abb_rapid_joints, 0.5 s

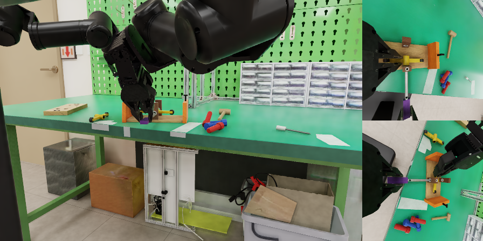R joints 1 -28 42 -127 -71 58 -67, 314 -48 47, 55 14 -83, 33 -94 6, 22. L joints -38 28 -59 -98 14 64 -37, 460 37 45, 17 -44 -88, -95 -33 -2, 14. Camera -280 -426 172, 90 40 -19, 41 -91 0
T_ROB_R: MoveAbsJ [1.0,-27.9,41.7,-126.6,-71.2,57.9,-67.2], vmax, fine, tool0;
T_ROB_R: g_MoveTo 21.9;
T_ROB_L: MoveAbsJ [-38.1,27.9,-58.8,-97.8,14.1,63.6,-37.0], vmax, fine, tool0;
T_ROB_L: g_MoveTo 13.7;

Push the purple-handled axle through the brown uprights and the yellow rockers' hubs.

T_ROB_R: MoveAbsJ [-0.9,-26.2,41.2,-124.6,-72.7,59.5,-67.9], vmax, fine, tool0;
T_ROB_R: g_MoveTo 0.0;
T_ROB_L: MoveAbsJ [-38.2,27.9,-58.8,-97.7,13.9,63.7,-36.7], vmax, fine, tool0;
T_ROB_L: g_MoveTo 0.0;
